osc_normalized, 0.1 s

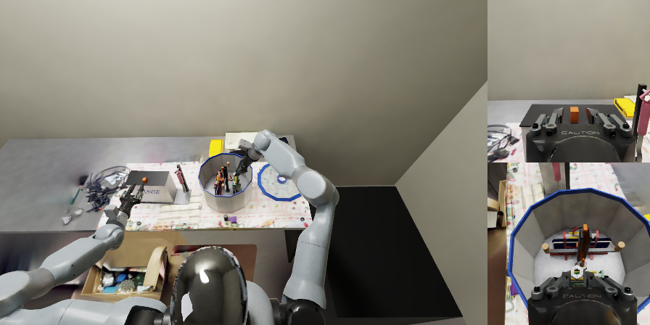R 663 -43 209, 10 46 -88, 98 -21 0, 21. L 603 439 240, 98 -9 -20, -9 -100 0, 39. Camera -51 -62 1164, 64 -2 -77, -5 -100 -2

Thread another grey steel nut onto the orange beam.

[0.030, 0.044, -0.004, -0.003, 0.007, 0.014, 1.00, 0.000, 0.000, 0.000, 0.000, 0.000, 0.000, 0.21]
